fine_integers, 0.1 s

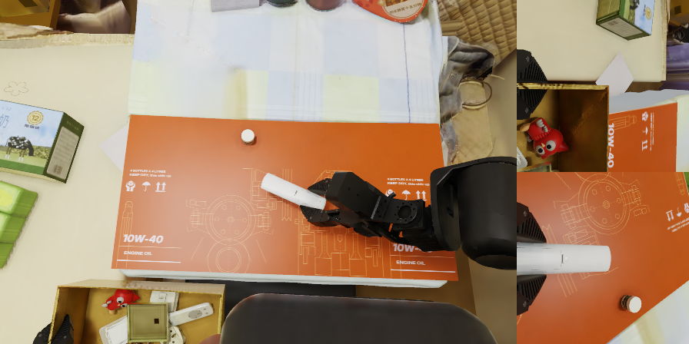R 267 -61 81, 22 50 -84, 92 -39 0, 36. L 4 431 49, 71 -2 -70, -2 -100 1, 4. Camera 155 46 776, 24 1 -97, 3 -100 0
26679,-6145,8125,-22894,-15101,-6862,3636,424,43087,4867,28786,-232,12117,379

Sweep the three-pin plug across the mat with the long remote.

28414,-6993,8055,-23280,-14656,-6985,0,469,43278,8461,28795,-283,12137,0
